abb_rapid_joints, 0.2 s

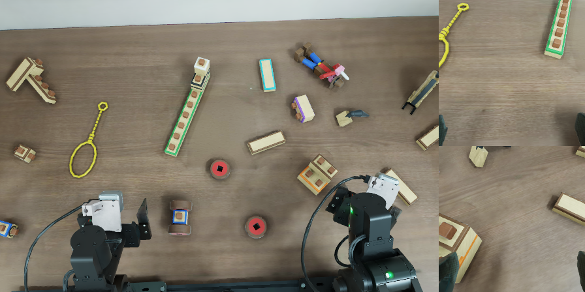R joints 7 23 16 -37 24 23, 200 -289 103, 70 -31 -64, -42 -91 -1, 85. L joints -2 1 9 -40 3 -2, 195 236 100, 84 -7 -54, -4 -100 7, 94. Camera 29 31 896, 35 -1 -94, -3 -100 0
T_ROB_R: MoveAbsJ [7.3,23.2,15.7,-36.6,23.9,23.0], vmax, fine, tool0;
T_ROB_R: g_MoveTo 85.5;
T_ROB_L: MoveAbsJ [-1.7,1.5,9.3,-40.2,3.5,-2.3], vmax, fine, tool0;
T_ROB_L: g_MoveTo 93.6;

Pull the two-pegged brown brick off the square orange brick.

T_ROB_R: MoveAbsJ [8.0,41.4,27.7,-39.0,22.7,34.1], vmax, fine, tool0;
T_ROB_R: g_MoveTo 85.2;
